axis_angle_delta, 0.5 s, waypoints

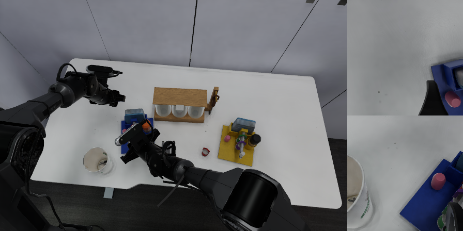R 311 188 151, 49 58 -65, 75 -66 -2, 12. L 438 285 182, 31 -1 -95, -4 -100 0, 39. Camera 83 24 858, 42 4 -91, 9 -100 0

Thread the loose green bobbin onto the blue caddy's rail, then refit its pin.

right position: -0.3 0.6 -0.5; rotation: 0.71 -0.14 0.69 1.1; gripper: 0.5
left position: 0.0 0.0 0.0; rotation: 0.33 0.94 -0.03 0.1; gripper: 3.9
